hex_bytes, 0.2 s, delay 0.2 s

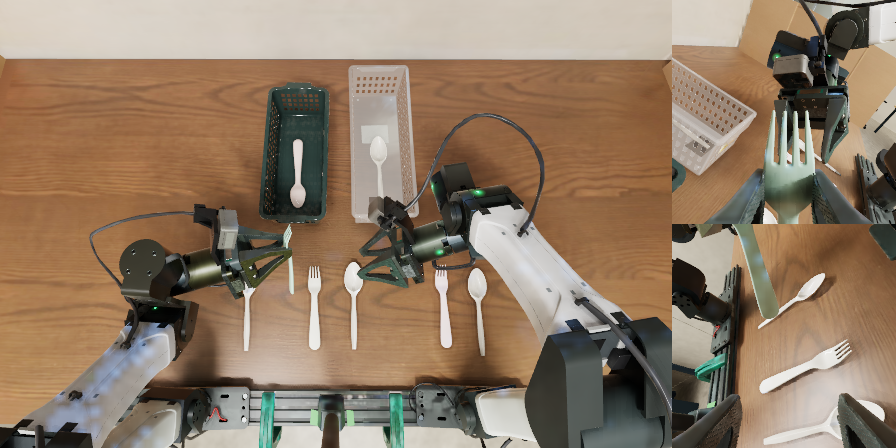R 50 609 100, -87 44 -21, 11 60 79, 52. L -82 553 115, 96 4 28, 26 -48 -84, 25. Camera 750, 0 96 27, 100 0 0

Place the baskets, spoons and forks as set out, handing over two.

85D81C86689183077F6E78008017FC7F57FE809FFF
